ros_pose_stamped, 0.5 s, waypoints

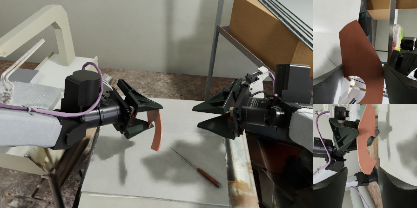R 348 -107 198, 38 87 -32, -7 -32 -95, 48. L 380 13 150, 65 -68 -35, 16 -32 93, 61. Camera -102 -62 666, 71 9 -70, 13 -99 0
right_pose: {position: {x: 0.3481, y: -0.1067, z: 0.1984}, orientation: {x: -0.800, y: 0.138, z: -0.137, w: 0.568}}
right_gripper: {position: 0.0481}
left_pose: {position: {x: 0.3799, y: 0.0125, z: 0.1498}, orientation: {x: 0.777, y: 0.263, z: 0.242, w: 0.518}}
left_gripper: {position: 0.0615}

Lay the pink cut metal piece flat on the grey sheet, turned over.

right_pose: {position: {x: 0.3215, y: -0.1726, z: 0.2179}, orientation: {x: -0.872, y: -0.050, z: -0.223, w: 0.432}}
right_gripper: {position: 0.0488}
left_pose: {position: {x: 0.3676, y: 0.0348, z: 0.1509}, orientation: {x: 0.867, y: 0.180, z: 0.279, w: 0.371}}
left_gripper: {position: 0.0480}
